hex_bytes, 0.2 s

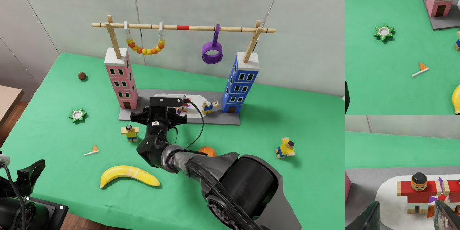R -37 613 391, 3 49 87, 100 1 -4, 45. L -340 483 165, 18 60 78, 98 -4 -19, 100. Camera 724, 0 86 51, 100 0 0

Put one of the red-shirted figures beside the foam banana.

80E8478277F87FF7FD8EE800800800800800800000
